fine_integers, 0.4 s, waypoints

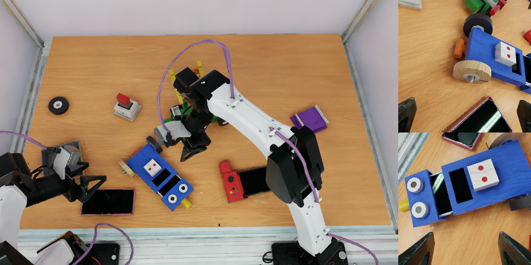R 270 45 121, -39 44 -81, 86 48 -15, 55. L 214 280 102, 48 -67 -57, -55 -73 41, 88. Camera 0 -3 863, 40 -1 -92, -1 -100 1
26950,4490,12060,-13340,-21501,-2403,5530,21432,27971,10211,22811,-5053,9082,8845

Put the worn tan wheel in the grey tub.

26590,8908,10637,-10292,-21882,-3503,5582,21437,27999,10222,22810,-5066,9088,8776
